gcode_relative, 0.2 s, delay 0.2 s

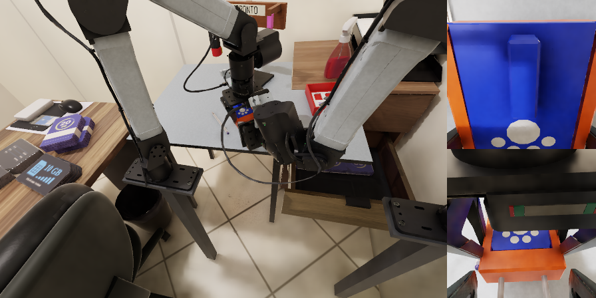R 190 102 66, 78 56 -28, 59 -81 2, 68. L 229 130 55, 12 4 -99, 59 -80 4, 70. Camera -241 4 438, 62 29 -73, 28 -95 -14

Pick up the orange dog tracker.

T1 G91 G1 X0.0 Y0.0 Z0.0 A0.3 B0.1 C-0.1 S68.1
T2 G91 G1 X0.0 Y0.0 Z0.0 A0.0 B0.0 C0.0 S58.7
